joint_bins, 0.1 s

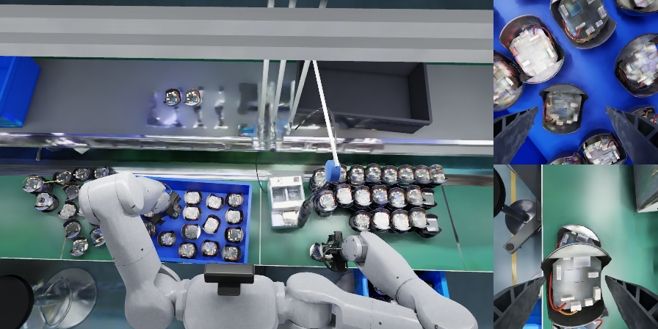R joints -66 27 17 -129 14 4 35, 150 -353 74, 3 18 -98, 100 1 3, 65. L joints 139 75 -79 -117 -40 -9 -8, 297 293 65, 0 -1 -100, -84 54 -1, 78. Camera 71 -45 1254, 35 2 -94, 2 -100 -1

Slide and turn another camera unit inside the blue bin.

128 127 129 127 128 131 128 155 128 128 128 129 129 127 128 242
